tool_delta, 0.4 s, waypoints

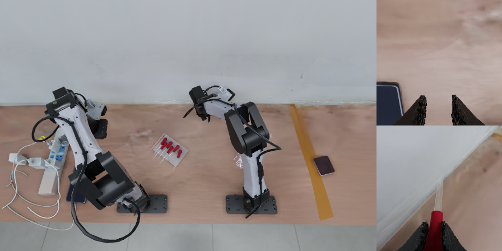R 189 782 548, 73 47 50, 59 -6 -81, 14. L -339 679 335, 0 99 17, 100 0 -1, 25. Camera 859, 0 88 48, 100 1 0

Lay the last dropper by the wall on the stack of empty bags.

R517503486500504503486 L500500500500500500499
